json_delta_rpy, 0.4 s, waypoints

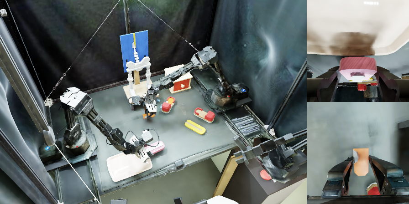R 47 34 51, 1 27 -96, 98 -17 -3, 35. L -181 111 33, 11 -68 -73, 99 12 3, 52. Camera -826 349 1153, 63 -26 -73, -38 -92 0

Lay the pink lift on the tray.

{"right": {"position": {"x": -5.8, "y": -29.4, "z": 28.4}, "rotation": {"roll": 0.8, "pitch": 2.9, "yaw": 16.7}, "grip": 0.36}, "left": {"position": {"x": -12.4, "y": 99.3, "z": 11.8}, "rotation": {"roll": -1.0, "pitch": 0.9, "yaw": -3.9}, "grip": 0.62}}
